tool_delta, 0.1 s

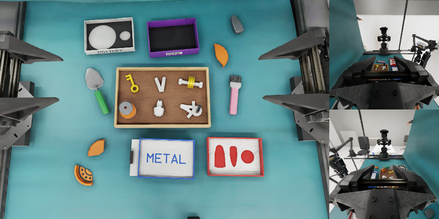R 173 365 130, -100 2 -3, -3 1 100, 64. L -187 355 123, 100 -6 2, 2 -2 -100, 64. Camera 673, 0 98 20, 100 0 0

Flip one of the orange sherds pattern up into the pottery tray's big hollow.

L498497500501497503460
